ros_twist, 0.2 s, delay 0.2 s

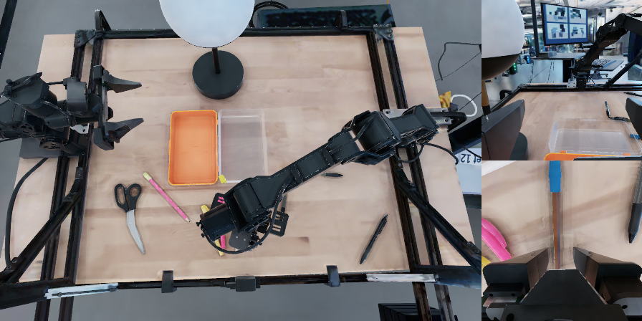R -214 -17 15, -6 -1 -100, -33 -94 3, 29. L 16 220 218, 11 -99 7, -99 -11 -3, 80. Camera -306 12 809, 30 -2 -95, -3 -100 1

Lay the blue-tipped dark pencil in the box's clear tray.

right_twist: {linear: {x: -0.001, y: 0.002, z: -0.008}, angular: {x: 0.00, y: 0.00, z: 0.00}}
right_gripper: {position: 0.028}
left_twist: {linear: {x: 0.000, y: 0.000, z: 0.000}, angular: {x: 0.00, y: 0.00, z: 0.00}}
left_gripper: {position: 0.080}
